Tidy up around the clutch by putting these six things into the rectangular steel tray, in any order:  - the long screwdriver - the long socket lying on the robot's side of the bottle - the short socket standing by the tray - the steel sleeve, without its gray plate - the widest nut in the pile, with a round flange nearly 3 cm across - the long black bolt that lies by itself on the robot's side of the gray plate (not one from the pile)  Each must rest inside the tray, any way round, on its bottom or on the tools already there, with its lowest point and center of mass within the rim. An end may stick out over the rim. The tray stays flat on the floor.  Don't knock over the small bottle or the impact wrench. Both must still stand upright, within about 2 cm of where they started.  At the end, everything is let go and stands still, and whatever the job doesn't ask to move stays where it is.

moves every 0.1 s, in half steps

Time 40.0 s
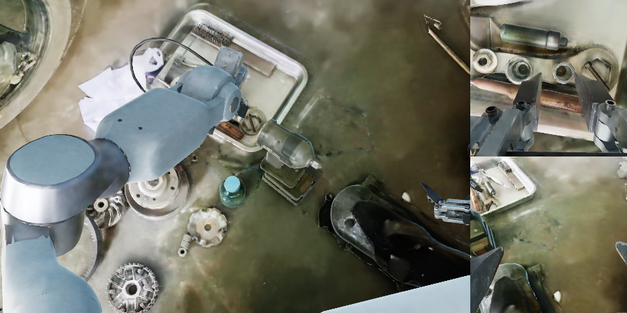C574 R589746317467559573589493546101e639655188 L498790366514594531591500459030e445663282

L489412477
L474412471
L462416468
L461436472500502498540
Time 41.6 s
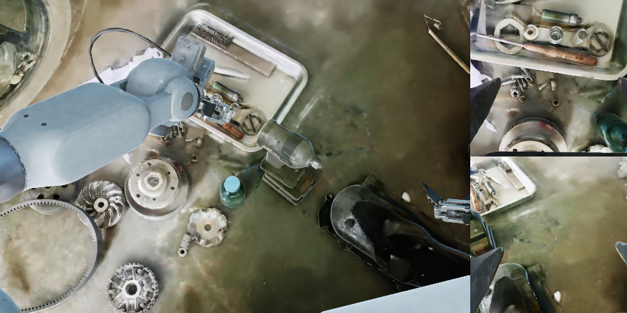C574 R589746317467559573589493546101e639655188 L484765357515594531591500458101e420644277

hold
hold
hold
hold
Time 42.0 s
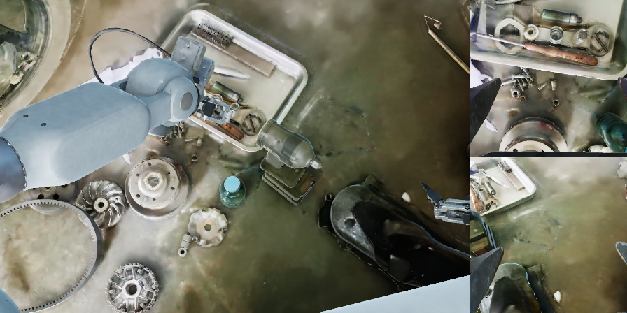C574 R589746317467559573589493546101e639655188 L484765357515594531591500458101e420644277

hold
hold
hold
hold
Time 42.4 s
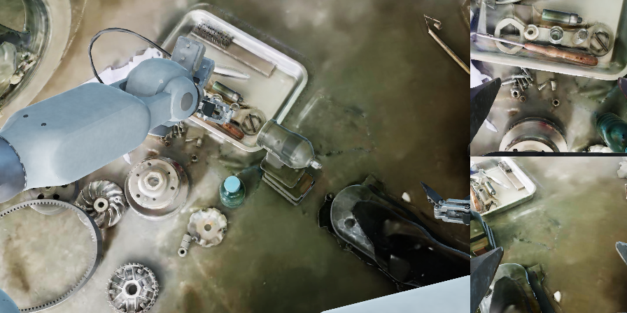C574 R589746317467559573589493546101e639655188 L484765357515594531591500458101e420644277

done
